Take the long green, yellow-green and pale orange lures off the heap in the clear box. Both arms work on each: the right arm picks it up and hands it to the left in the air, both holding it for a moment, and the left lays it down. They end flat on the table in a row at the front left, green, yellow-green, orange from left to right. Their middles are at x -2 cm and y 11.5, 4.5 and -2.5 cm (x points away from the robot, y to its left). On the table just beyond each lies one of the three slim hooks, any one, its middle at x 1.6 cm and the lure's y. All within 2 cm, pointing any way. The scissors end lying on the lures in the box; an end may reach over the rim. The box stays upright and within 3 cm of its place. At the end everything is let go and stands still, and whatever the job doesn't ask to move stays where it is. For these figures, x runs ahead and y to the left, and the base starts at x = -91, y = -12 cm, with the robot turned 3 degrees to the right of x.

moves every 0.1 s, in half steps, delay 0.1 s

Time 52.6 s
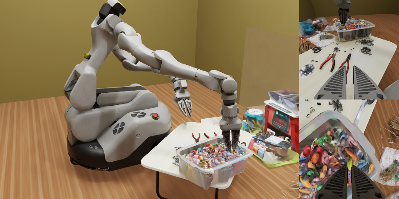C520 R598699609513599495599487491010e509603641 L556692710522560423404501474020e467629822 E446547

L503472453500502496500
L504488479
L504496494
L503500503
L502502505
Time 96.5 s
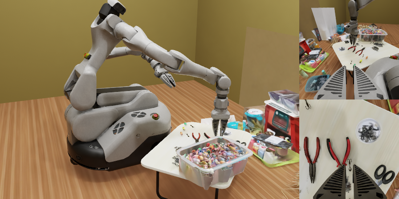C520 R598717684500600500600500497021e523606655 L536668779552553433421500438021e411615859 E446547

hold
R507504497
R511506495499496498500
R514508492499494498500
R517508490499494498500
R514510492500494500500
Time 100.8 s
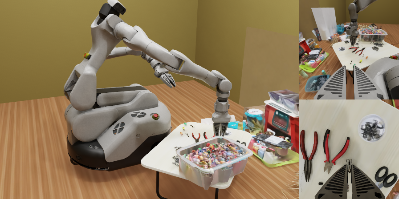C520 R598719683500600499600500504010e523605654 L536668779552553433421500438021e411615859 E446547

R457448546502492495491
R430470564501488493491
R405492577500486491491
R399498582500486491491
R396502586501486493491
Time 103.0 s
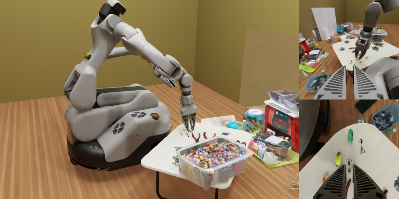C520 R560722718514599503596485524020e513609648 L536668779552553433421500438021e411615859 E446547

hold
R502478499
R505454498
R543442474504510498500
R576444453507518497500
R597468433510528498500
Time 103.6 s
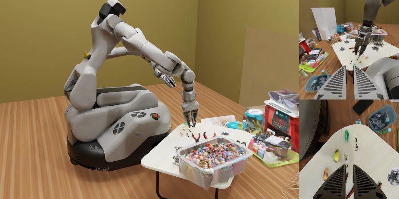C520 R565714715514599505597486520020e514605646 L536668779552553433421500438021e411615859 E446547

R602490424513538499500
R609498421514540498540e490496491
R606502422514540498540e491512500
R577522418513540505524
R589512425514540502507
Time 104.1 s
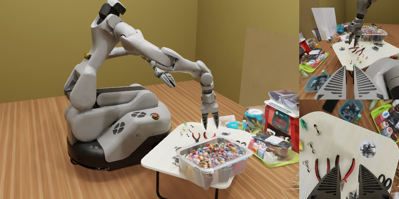C520 R592710698518598513598484485059e513601643 L536668779552553433421500438021e411615859 E446547

R603500432515540500500
R608496439517540499500
R602496448517536499500e529546555
R597496452517534499500e536544565
R568512465513524501500
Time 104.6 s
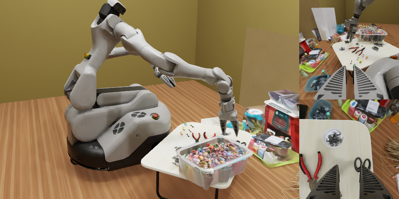C520 R617712679522596518587489451063e518608651 L536668779552553433421500438021e411615859 E446547

R559508476508516499500
R537510490504508498500
R522510501
R508506503
R503500503
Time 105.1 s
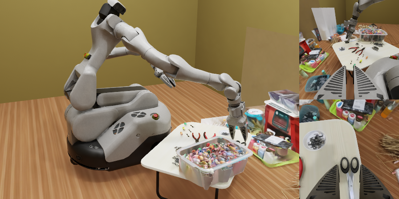C520 R626715674524595520581492442063e524613662 L536668779552553433421500438021e411615859 E446547

R503498501
hold
hold
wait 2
R503506503
R505512502
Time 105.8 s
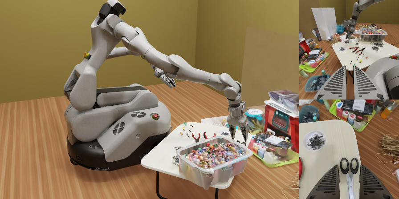C520 R627716674524595520581491442063e525613663 L536668779552553433421500438021e411615859 E446547

R507516506
R507518506
R505514506
R505510506
R504508505
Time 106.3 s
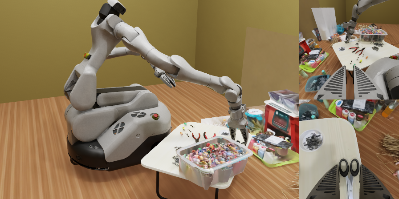C520 R628720675524595520581491442063e526614668 L536668779552553433421500438021e411615859 E446547

R502504504
R501502502
hold
R502502499501502502460
R502500499500502500460
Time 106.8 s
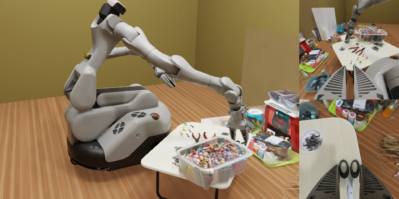C520 R628721675524595520581492442055e527615669 L536668779552553433421500438021e411615859 E446547

R503498503502500499460
R499500498500500500460
R500500500500500500460
hold
R498500496
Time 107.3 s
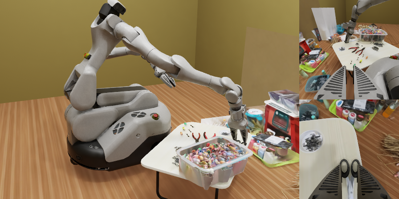C520 R629721676524595521581492442047e528615670 L536668779552553433421500438021e411615859 E446547

hold
hold
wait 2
R500490500
R498478501
R496456500
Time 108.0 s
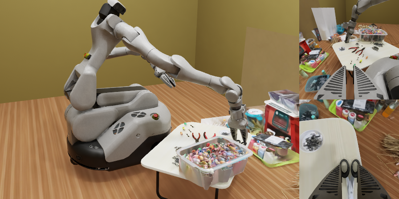C520 R628719676524595520581492442047e527614668 L536668779552553433421500438021e411615859 E446547

R490440498
R483416492498486496490
R477400488497472493490
R460404465494468492490
R448412451494466492490
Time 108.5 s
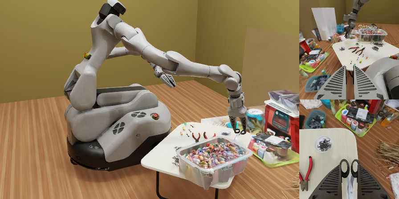C520 R625699676525594523587488452047e521606653 L536668779552553433421500438021e411615859 E446547

R445446441493470494490e447440430
R451474443494476496490e455454452
R444508453496482500490
R455510459496486500490
R446526456495486504490
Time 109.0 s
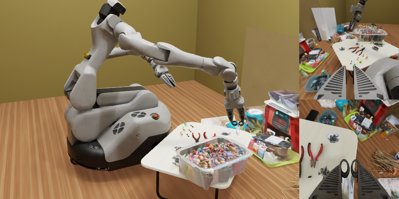C520 R618685666528592527594480471047e510593638 L536668779552553433421500438021e411615859 E446547

R446526456495486504490
R446520452496484500490
R437524447494482501490
R411534423493478503490e441548485
R404528416496478502490e436554485
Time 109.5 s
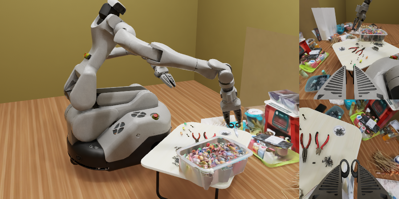C520 R609684655527592528596476486047e502593634 L536668779552553433421500438021e411615859 E446547

R411516419503490501490
R409514413
R408516412
R411520413
R425532426
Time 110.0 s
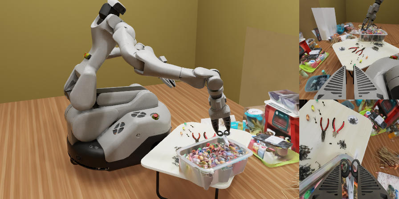C520 R590685634526592530597475492047e488601631 L536668779552553433421500438021e411615859 E446547

R439540442e473488488
R466540467e487484490
R475546483
R492528497
R503512503
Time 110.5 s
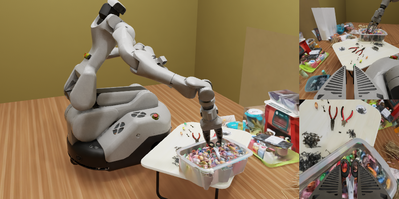C520 R580695623524592529597477492047e483600629 L536668779552553433421500438021e411615859 E446547

R500506504
R497504503
R496504502
R496502502
R497502503
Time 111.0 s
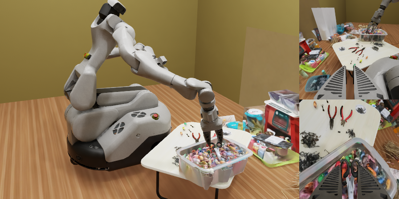C520 R580695623525592529597476492047e484601630 L536668779552553433421500438021e411615859 E446547

R497502503
R496502502
R496502502
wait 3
R498500501500500500517
R500500500500500500517
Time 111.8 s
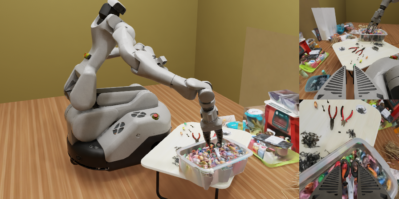C520 R580696624525592530597476493047e484601630 L536668779552553433421500438021e411615859 E446547

R501500497500500500515
hold
hold
hold
hold
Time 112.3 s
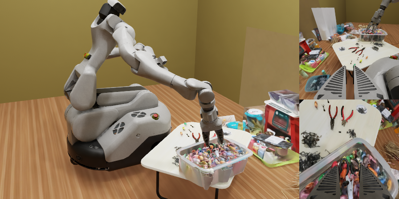C520 R580696623524592530597477493061e484601629 L536668779552553433421500438021e411615859 E446547

R501488502
R500476500
R492456501
R483444505
R463454510e445460474
R452462515e438454473
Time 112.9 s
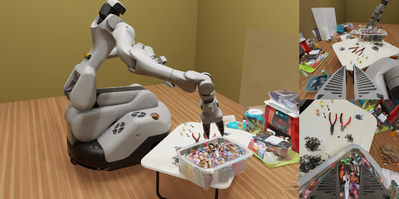C520 R580684626526592531597475493061e480598627 L536668779552553433421500438021e411615859 E446547

R452480510
R463490505
R483494501
R494500496e491484495
R500500496e496484495
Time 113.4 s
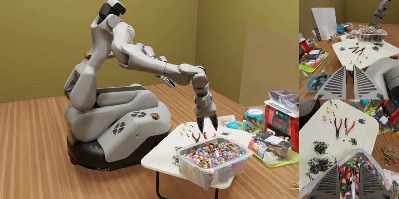C520 R572680629524592530597477493061e471592624 L536668779552553433421500438021e411615859 E446547

R500498496
R503496497
R504496498
R503496501
hold
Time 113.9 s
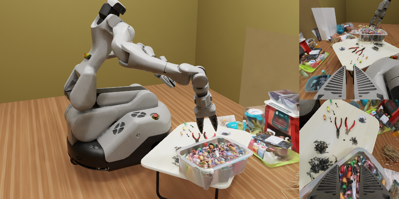C520 R572680628524592530597477493061e471590623 L536668779552553433421500438021e411615859 E446547

hold
hold
hold
R502508514496502502471
R507516530495506504471
R508532553491508509490
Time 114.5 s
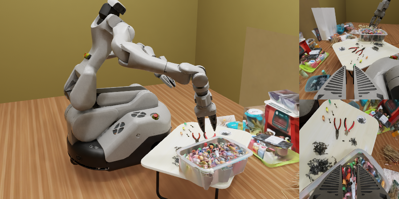C520 R573680631524593529597477492036e471590623 L536668779552553433421500438021e411615859 E446547

R511544574488510512500e525478498
R508554593487510515500e545478504
R507560600486510517500
R510564607486512517500
R517564613485512515500
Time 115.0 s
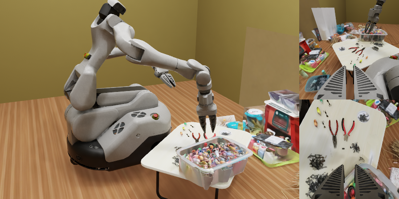C520 R576692651517597517597486482032e481587625 L536668779552553433421500438021e411615859 E446547

R519548592487508510500
R519532568490504507500
R512522541492504506500
R538494542e534534518
R551482545499502494500
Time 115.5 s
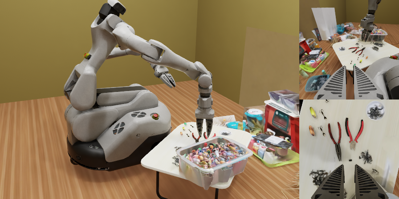C520 R574706667505600506597496477032e498589632 L536668779552553433421500438021e411615859 E446547

R548482540499502494500
R542484536500502496500
R537488534500504496500
R537492538500504496500
R533500540499504498500e518566531
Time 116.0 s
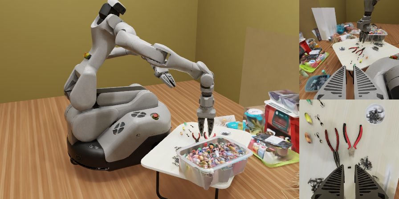C520 R577709673504600503597496474032e504595636 L536668779552553433421500438021e411615859 E446547

R534510548498506501500e520582546
R521528556500508504500
R527522545500506500500
R522520525498506501500
R509514509
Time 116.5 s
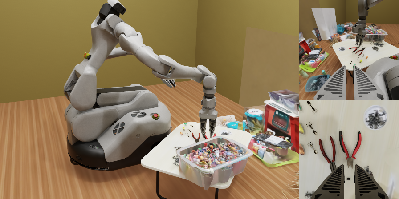C520 R581716681502600499595498470032e509610645 L536668779552553433421500438021e411615859 E446547

R510500507
R504498500
hold
hold
R501500497
R501500497
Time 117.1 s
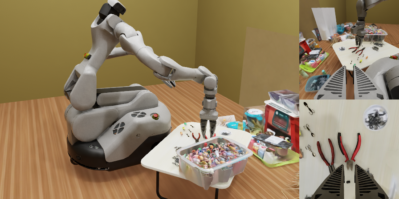C520 R582716682501600499595499469032e510612648 L536668779552553433421500438021e411615859 E446547

hold
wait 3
R499506498
R500514496
R499520494
R499522494
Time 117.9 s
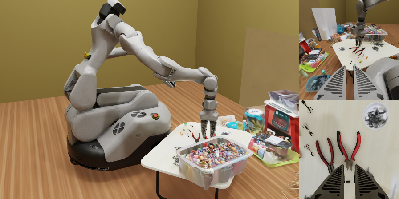C520 R582718681501600499595499468032e510612648 L536668779552553433421500438021e411615859 E446547

R498520496
R497518499
R498512501
R500508500
R500506500
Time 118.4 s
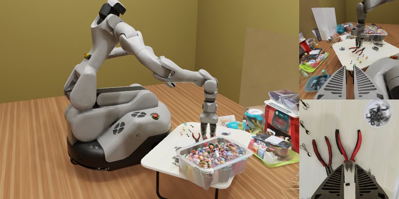C520 R582721681501600499595499468032e510614649 L536668779552553433421500438021e411615859 E446547

R500504500
R501502502501498497478
R503502501501498497478
R499502503500498500491
R499500503500500500491
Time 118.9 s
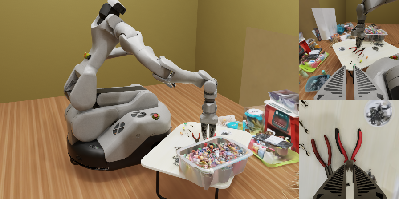C520 R582722680502600499595498469019e509614648 L536668779552553433421500438021e411615859 E446547

R499500503500500500491
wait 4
R504498498500496500490
R506496499500492500490
R514494498500484500490
R521492497500480500490
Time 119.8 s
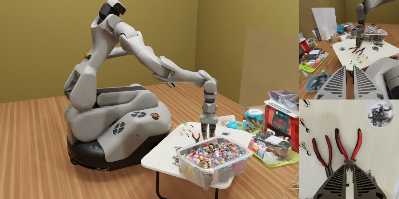C520 R582722681501600499596498473019e510614649 L536668779552553433421500438021e411615859 E446547

R527492497502476499490
R531494497501474497490
R532496494499474498490
R531494495500474500490
R528494499502478499490
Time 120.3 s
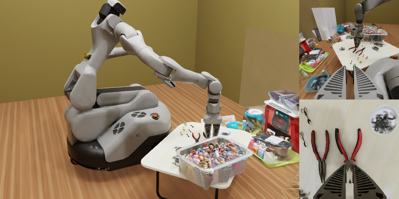C520 R587722679501600499600499494019e512612649 L536668779552553433421500438021e411615859 E446547

R522498501501482497490
R513500501500488500490
R509500500500492500490
R509498500
R505500498e508488499
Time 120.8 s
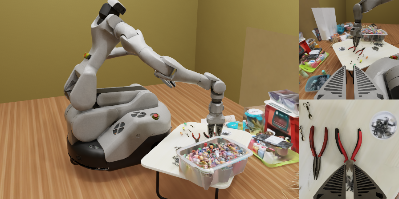C520 R591722680502600500600498506019e514612650 L536668779552553433421500438021e411615859 E446547

R505500498e508488499
R507496497
R504498498
hold
hold
R503500501500498500514
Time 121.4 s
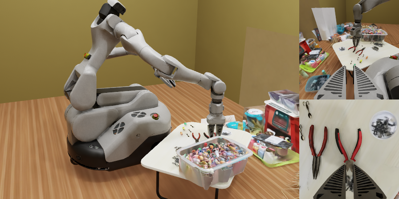C520 R591722679502600500600498506019e514611650 L536668779552553433421500438021e411615859 E446547

R503500501500498500510
R502488499500498500507
R499476498
R500452500
R500434500
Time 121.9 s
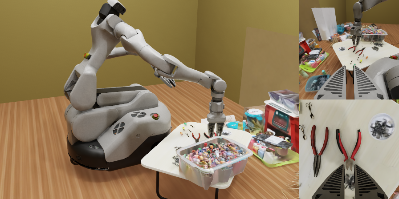C520 R591718680502600500600498508028e515609649 L536668779552553433421500438021e411615859 E446547

R501426497
R501424497
R501440497
R501458497
R500480500
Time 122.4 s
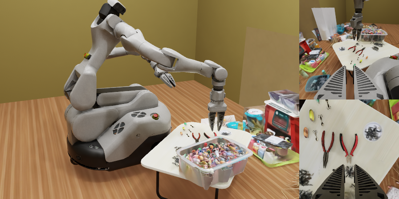C520 R591703679502600500600498508028e515601644 L536668779552553433421500438021e411615859 E446547

R503492501
R501496502
hold
hold
hold
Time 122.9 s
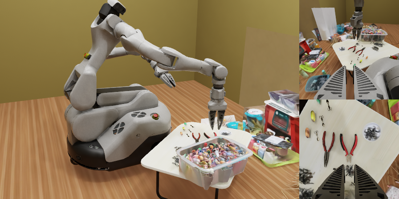C520 R591701679502600500600498508028e515600644 L536668779552553433421500438021e411615859 E446547

hold
hold
hold
hold
hold
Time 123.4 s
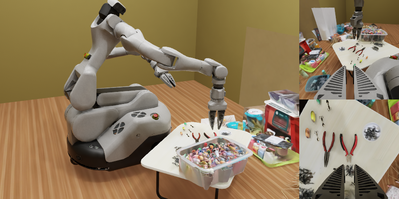C520 R591701679502600500600498508028e515600644 L536668779552553433421500438021e411615859 E446547

hold
hold
hold
hold
hold
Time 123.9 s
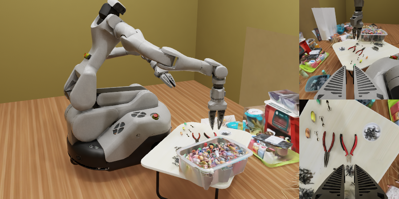C520 R591701679502600500600498508028e515600644 L536668779552553433421500438021e411615859 E446547

done
